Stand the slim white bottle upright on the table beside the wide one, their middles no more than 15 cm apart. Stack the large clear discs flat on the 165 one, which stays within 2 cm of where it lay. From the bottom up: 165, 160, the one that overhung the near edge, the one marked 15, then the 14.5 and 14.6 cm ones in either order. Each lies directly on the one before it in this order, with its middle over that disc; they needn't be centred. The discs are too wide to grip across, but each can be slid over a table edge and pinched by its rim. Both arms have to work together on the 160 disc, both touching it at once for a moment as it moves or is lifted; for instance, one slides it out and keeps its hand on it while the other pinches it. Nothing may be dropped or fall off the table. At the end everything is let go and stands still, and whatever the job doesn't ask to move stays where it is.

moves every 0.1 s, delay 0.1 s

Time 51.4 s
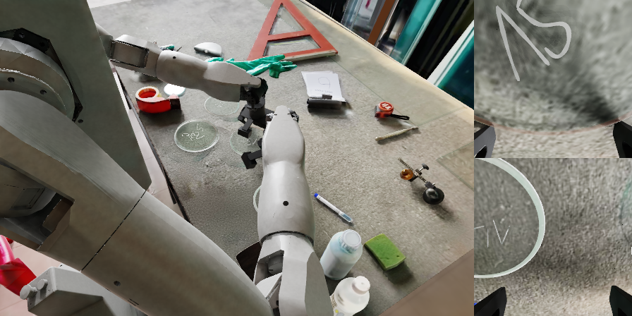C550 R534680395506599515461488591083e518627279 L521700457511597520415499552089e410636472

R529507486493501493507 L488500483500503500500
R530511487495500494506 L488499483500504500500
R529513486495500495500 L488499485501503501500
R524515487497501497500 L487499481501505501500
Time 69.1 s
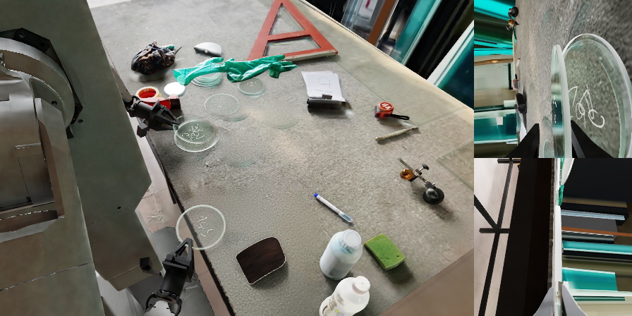C550 R466699346523502597501400501005e466619219 L449686447592530475468595497024e332587488

R506499501 L500500503
R503499500 L500500503
L500501502
L500503502500500504500
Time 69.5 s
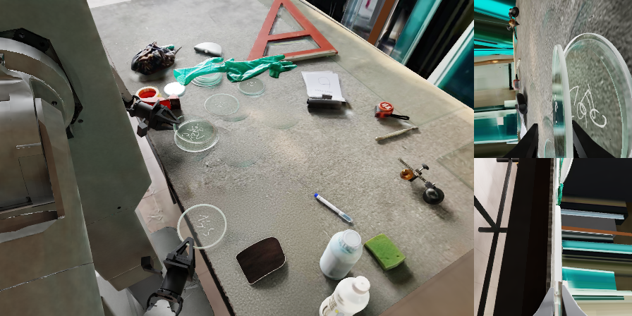C550 R468698346524501597499400501005e465619220 L449685448592530475468595497024e332587488

L500506501499500507500
L501509501499500513500
L503509499498500516500
L505508499498500516500
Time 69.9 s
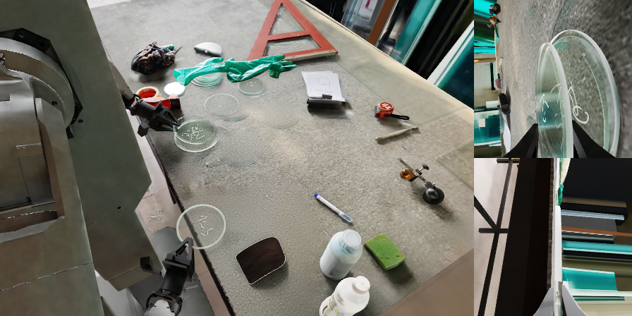C550 R468698346524501597500400501005e465619219 L448689448587543475455589496024e333585489

Re492501498 L505508500498500516500
Re491501498 L495505499499500511500
R497501499 L486500498499500505500
R494501500 L482491498
